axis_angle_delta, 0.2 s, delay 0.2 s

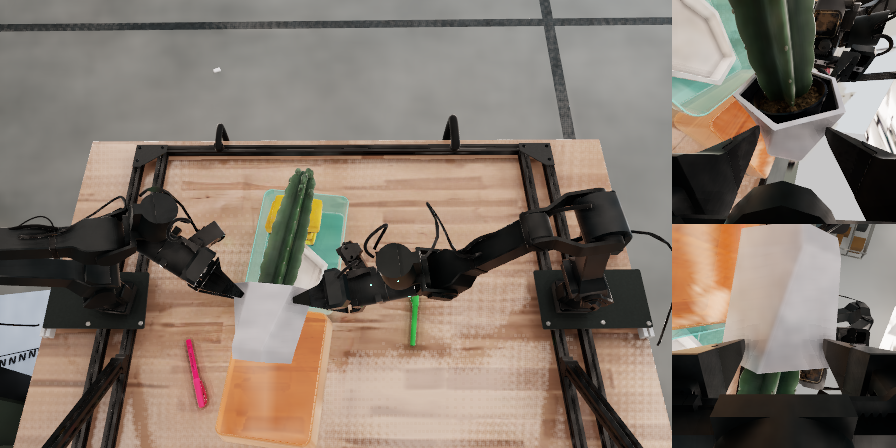R -51 62 171, -12 96 -24, -23 20 95, 72. L -39 185 179, -44 -83 -36, -26 -26 93, 73. Camera -317 -10 1010, 45 2 -90, 1 -100 -2

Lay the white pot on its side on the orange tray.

right position: 1.9 0.3 -1.5; rotation: 0.21 0.98 0.01 11.1; gripper: 7.0
left position: 2.0 -0.6 -1.9; rotation: 0.00 1.00 0.01 10.2; gripper: 7.1
